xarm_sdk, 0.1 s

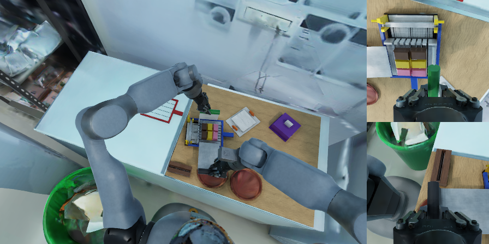R 307 0 141, -17 36 -92, 97 24 -9, 24. L 578 83 187, 9 -46 -88, 97 24 -2, 22. Camera 104 57 1068, 39 14 -91, 33 -95 0
right.set_servo_cartesian([306.5, 0.0, 140.7, -174.7, -22.8, 101.9])
right.set_gripper_position(197)
left.set_servo_cartesian([578.4, 83.4, 186.5, -178.6, 28.0, 104.6])
left.set_gripper_position(181)

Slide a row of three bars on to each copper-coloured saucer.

right.set_servo_cartesian([306.6, 0.0, 140.9, -174.6, -22.8, 101.8])
right.set_gripper_position(0)
left.set_servo_cartesian([579.6, 78.6, 179.5, -178.7, 27.9, 104.3])
left.set_gripper_position(0)
